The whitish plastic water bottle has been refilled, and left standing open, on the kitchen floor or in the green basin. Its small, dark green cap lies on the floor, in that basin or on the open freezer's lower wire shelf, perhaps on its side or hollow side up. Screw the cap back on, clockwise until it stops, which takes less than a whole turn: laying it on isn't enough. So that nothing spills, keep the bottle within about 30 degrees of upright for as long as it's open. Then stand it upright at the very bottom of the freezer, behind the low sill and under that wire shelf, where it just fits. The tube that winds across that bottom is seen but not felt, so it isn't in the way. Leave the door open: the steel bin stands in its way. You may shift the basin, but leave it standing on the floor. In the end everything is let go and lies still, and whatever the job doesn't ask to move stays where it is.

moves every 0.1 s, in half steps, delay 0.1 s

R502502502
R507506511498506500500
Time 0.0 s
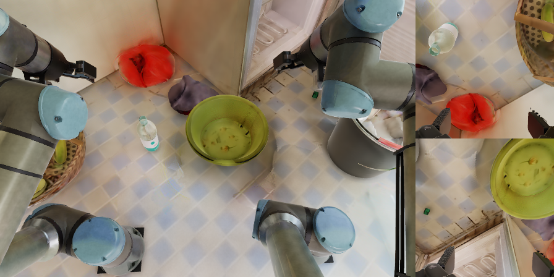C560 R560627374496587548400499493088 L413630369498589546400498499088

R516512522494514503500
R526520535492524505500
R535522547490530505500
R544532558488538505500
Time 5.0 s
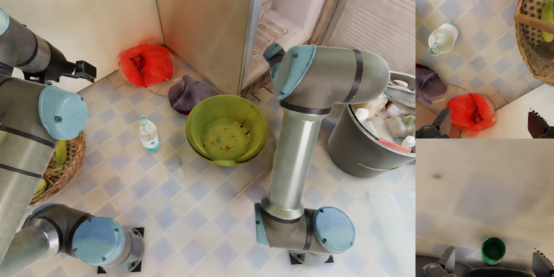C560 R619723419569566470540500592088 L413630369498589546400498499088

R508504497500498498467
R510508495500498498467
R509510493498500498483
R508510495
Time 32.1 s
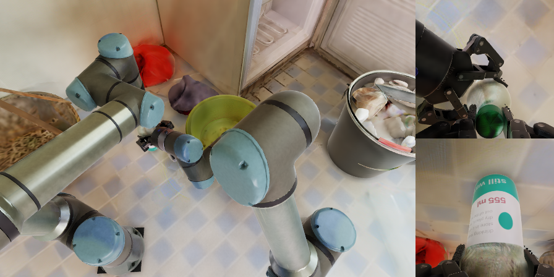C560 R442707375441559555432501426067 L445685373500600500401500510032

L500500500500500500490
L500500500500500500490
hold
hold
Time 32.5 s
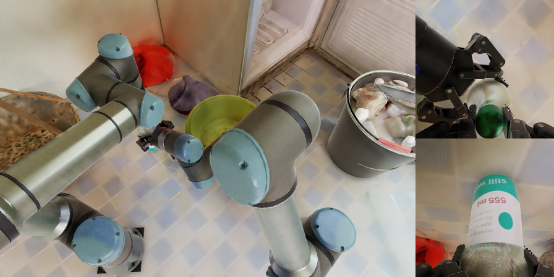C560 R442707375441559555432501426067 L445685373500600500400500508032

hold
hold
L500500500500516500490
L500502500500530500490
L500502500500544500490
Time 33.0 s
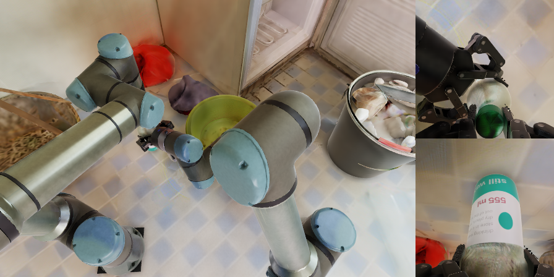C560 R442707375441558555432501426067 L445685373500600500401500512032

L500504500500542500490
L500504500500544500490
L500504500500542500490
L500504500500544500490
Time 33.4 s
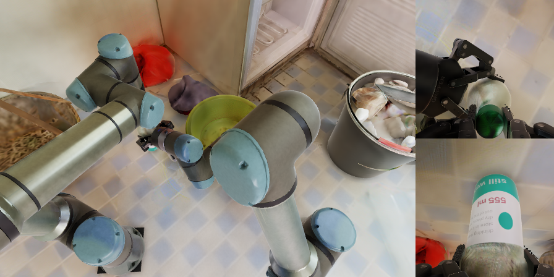C560 R442707375441558555432501426067 L445685373500600501408500538032

L500504500500542500490
L500504500500544500490
L500504500500542500490
L500506500500544500490
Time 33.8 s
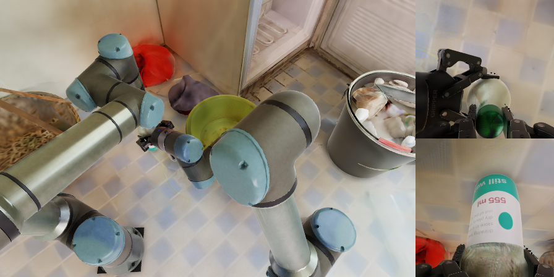C560 R442707375441558555432501426067 L445685373500600501421500562032

L500506500500542500490
L500504498500544500490
L500504498498542502490
L500504498498544502490
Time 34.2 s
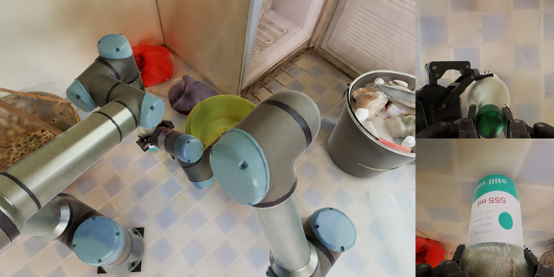C560 R442707375441559555432501427067 L445685373501600501441500580032

L500504498498542502490
L500504498500544500490
L500504498500542500490
L500504498500544500490
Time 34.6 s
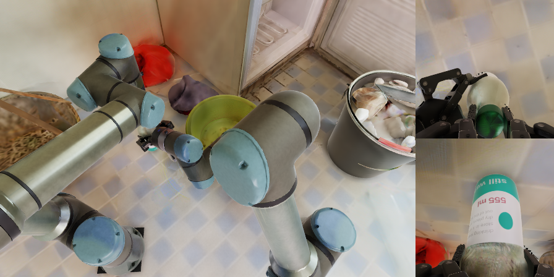C560 R442707375441559555432501427067 L445685373500600501464499593032

L500504498498544500490
L500506498498544500490
L500504498498542500490
L500504498500542500490
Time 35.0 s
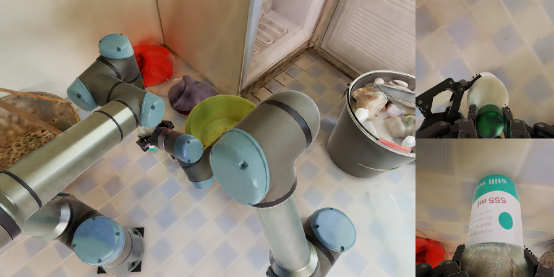C560 R442707375441559555432501426067 L445686373500600500490500600032

L500504498500542500490
L500504498500544500490
L500504500500544500490
L500506500500544500490
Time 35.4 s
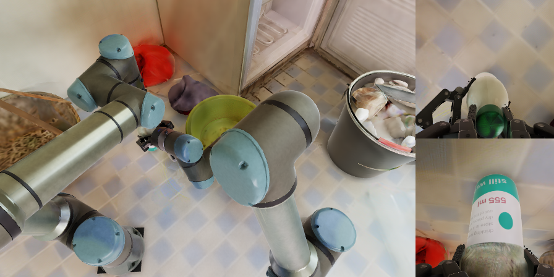C560 R442707375441558555432501426067 L445686373500600500513500599032

L500506500500542500490
L500504500500542500490
L500504500500544500490
L500506500500544500490
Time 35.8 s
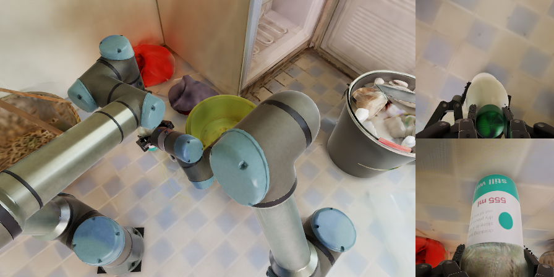C560 R442707375441558555432501426067 L445687373500600500543500590032

L500506500500544500490
L500506498500542500490
L500504498500542502490
L500504498500542502490
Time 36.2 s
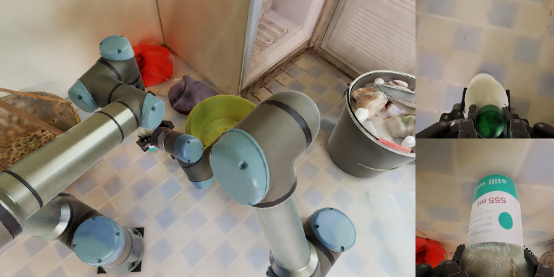C560 R442707375441559555432501426067 L445687373501600500563499578032

L500504498500544502490
L500504498500544500490
L500504498500544500490
L500504498498544500490
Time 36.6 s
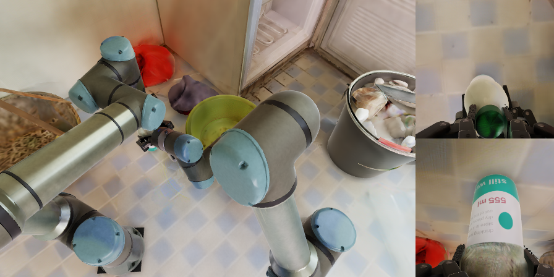C560 R442707375441559555432501426067 L445687373500600501583499556032

L500504498498544500490
L500500500500500500490
L500500500500500500490
L500498500500494500490
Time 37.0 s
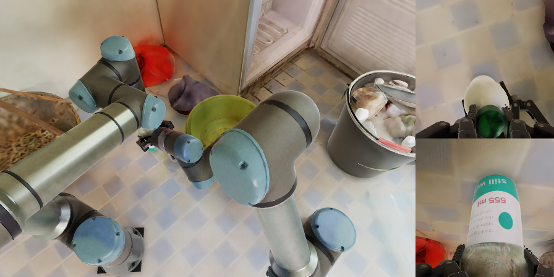C560 R442707375441559555432501426067 L445687373500600501591499542032

L500498500500512500490
L500500500500504500490
L500500500500508500490
L500500500500514500490
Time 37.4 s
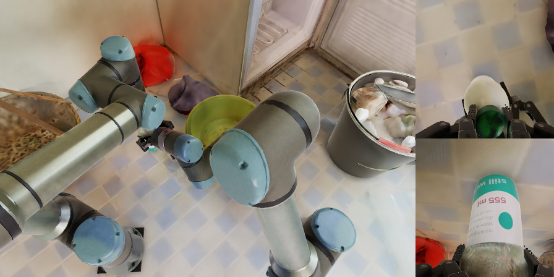C560 R442707375440558555432501426067 L445687373500600501592500540032

L500500500500514500490
L500500500500514500490
L500500500500512500490
L500500500500512500490
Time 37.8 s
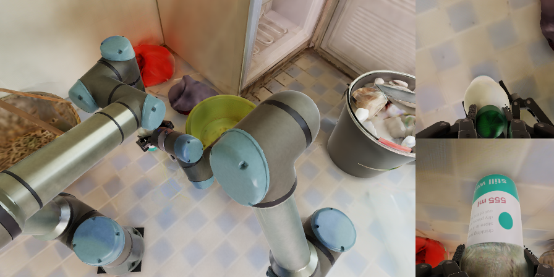C560 R442707375440558555432501426067 L445687373500600501595500532032

L500500500500512500490
L500500500500514500490
L500500500500514500490
L500500500500514500490
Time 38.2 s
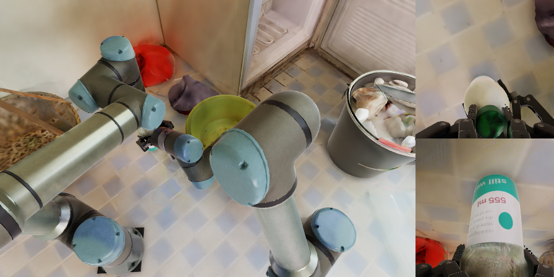C560 R442707375441558555432501426067 L445687373500600501597500526032

L500500500500512500490
L500500500500512500490
L500500500500512500490
L500500500500514500490
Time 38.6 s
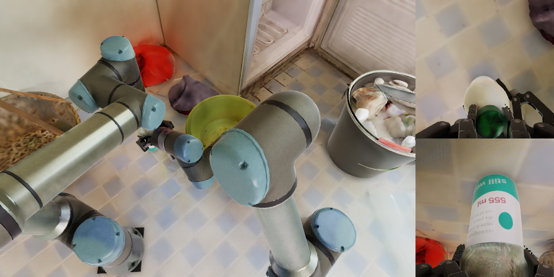C560 R442707375441558555432501426067 L445687373500600501599500517032

L500500500500514500490
L500500500500514500490
L500500500500514500490
L500500500500508500490
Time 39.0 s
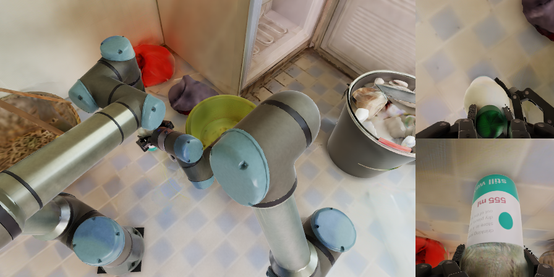C560 R442707375441558555432501426067 L445687373500600501600500509032

hold
hold
hold
L500500500500512500490
L500500500500524500490
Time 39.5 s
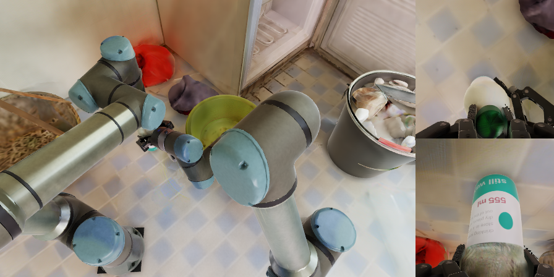C560 R442707375441558555432501426067 L445687373500600501600500506032

L500500500500532500490
L500500500500500500490
L500500500500500500490
hold
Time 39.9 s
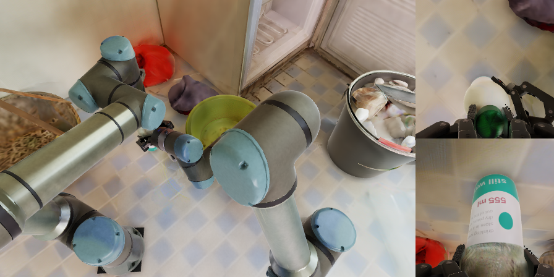C560 R442707375441558555432501426067 L445687373500600500600500493032

L500500500500510500490
L500500500500504500490
L500500500500508500490
L500500500500512500490
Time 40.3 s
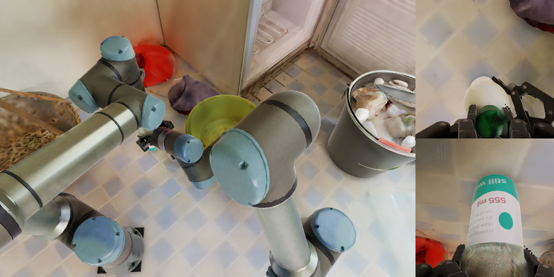C560 R442707375441558555432501426067 L445687373500600500600500494032

L500500500500514500490
L500500500500500500490
L500500500500500500490
hold
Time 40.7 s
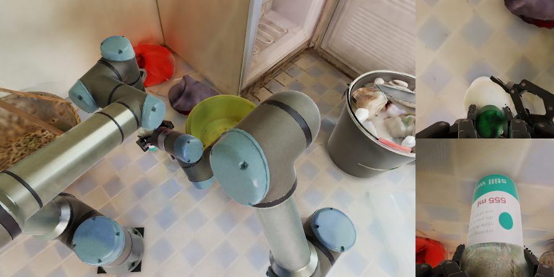C560 R442707375441558555432501426067 L445687373500600500599500489033

hold
L500498500
L500496500
hold
L500500500
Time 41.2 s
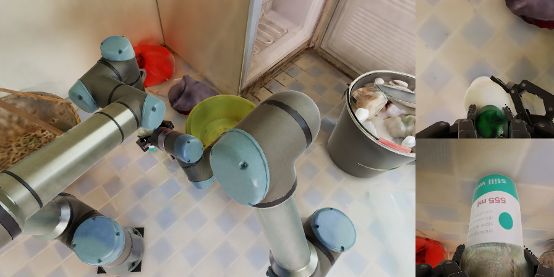C560 R442707375440558555432500426067 L445687373500600500599500489033

hold
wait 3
L500500500500500500517
L500500500500500500517
L500500500500500500517
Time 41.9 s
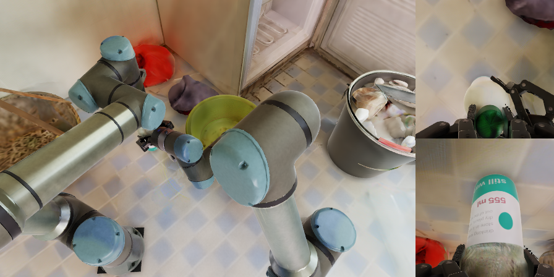C560 R442707375441559555432501426067 L445687373500600500599500489035

L500500500500500500511
hold
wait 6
L489470491
L480440484
